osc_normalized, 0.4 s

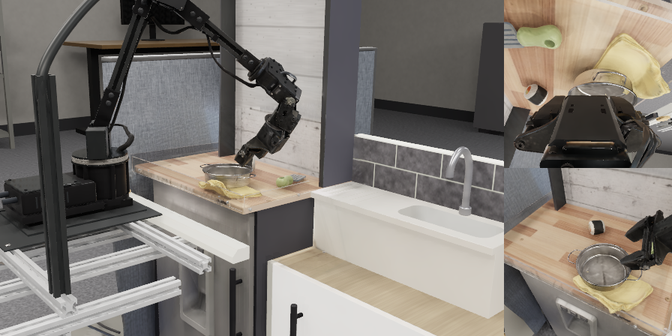R 275 -68 64, -6 63 -78, -97 -23 -11, 48. Camera -426 -921 322, 62 75 -25, 77 -64 1

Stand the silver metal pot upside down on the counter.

[-0.074, -0.081, -0.003, 0.140, 0.097, -0.090, -0.86]
